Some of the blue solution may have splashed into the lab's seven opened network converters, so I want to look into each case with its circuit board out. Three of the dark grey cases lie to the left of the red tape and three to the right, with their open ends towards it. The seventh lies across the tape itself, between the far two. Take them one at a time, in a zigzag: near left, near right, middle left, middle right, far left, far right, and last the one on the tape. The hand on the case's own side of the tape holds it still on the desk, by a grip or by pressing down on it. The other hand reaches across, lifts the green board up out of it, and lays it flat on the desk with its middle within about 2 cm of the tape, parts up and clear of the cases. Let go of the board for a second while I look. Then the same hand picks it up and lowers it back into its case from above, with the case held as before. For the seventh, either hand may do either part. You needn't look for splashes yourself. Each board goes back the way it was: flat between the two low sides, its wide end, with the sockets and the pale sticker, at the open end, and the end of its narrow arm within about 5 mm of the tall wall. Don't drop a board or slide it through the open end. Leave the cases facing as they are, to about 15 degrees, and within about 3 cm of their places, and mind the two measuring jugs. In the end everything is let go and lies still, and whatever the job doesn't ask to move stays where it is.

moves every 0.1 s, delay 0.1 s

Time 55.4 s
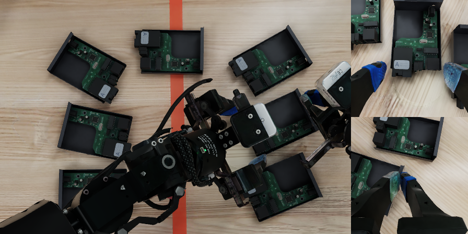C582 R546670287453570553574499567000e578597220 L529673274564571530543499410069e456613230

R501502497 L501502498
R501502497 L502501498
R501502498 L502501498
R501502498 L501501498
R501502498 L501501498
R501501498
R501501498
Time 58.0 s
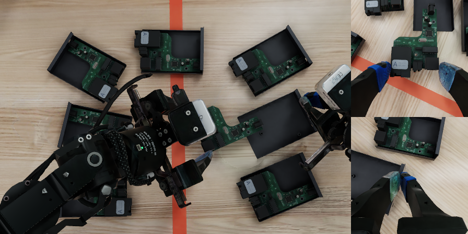C582 R546670286452570553574499567000e578597219 L510667274563572528542499409058e439609226

L471502514
L474505513500497501490
L480506510
L482506509
L483506509
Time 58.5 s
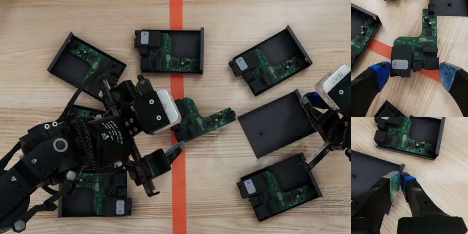C582 R546670286452570553574499567000e578597219 L500669278564571529542499409058e435606227

L486504508
L490505506
L494506504
L497506503
L499506502
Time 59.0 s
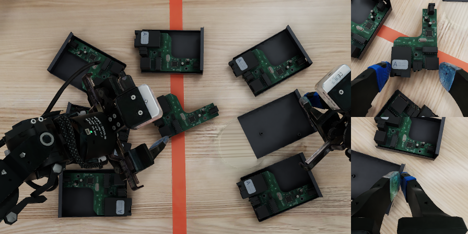C582 R546670286452570553574499567000e578597219 L495672280563572530544499410058e435606227

L499506502
L499505501
L499502501501500500515
L500500501501500500515
L500500500500500500512e498497504
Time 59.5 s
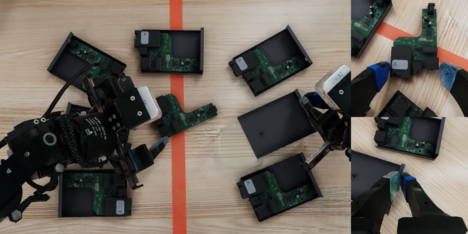C582 R546670286452570553574499567000e578597219 L495674280563571530543499410065e436606228

Le498497504
L498500501
L497500502
hold
hold
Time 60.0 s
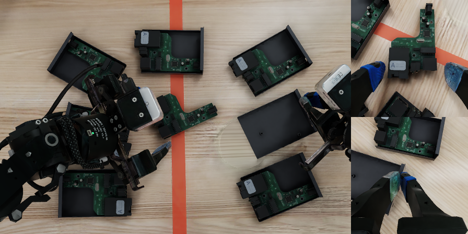C582 R546670286452570553574499567000e578597219 L495674280564571529543499410072e436606229

hold
hold
hold
hold
hold
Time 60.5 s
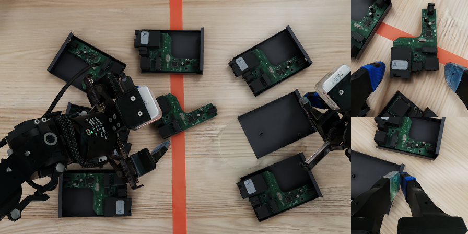C582 R546670286452570553574499567000e578597219 L495674280564571530543499410072e435606229

hold
L500500500500500500469
L501500500500500500469
L500500500500500500480
L500500500500500500484
L501493500500499501484
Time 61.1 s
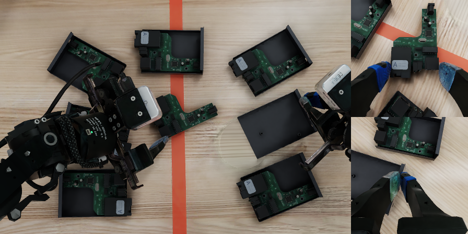C582 R546670286452570553574499567000e578597219 L495674280564571530543499410058e435606229

L502486500500499501484
L517478494
L530475490501500498490
L540481484501501497490
L540489482
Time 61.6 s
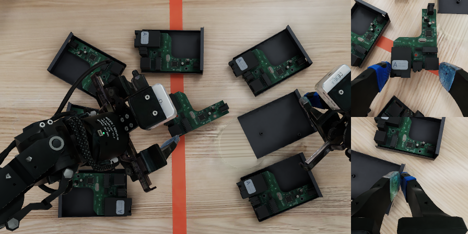C582 R546670286452570553574499567000e578597219 L500667279561572532545501411058e435606228

L531495485
L531499484
L532501487
L531500487
L525503493
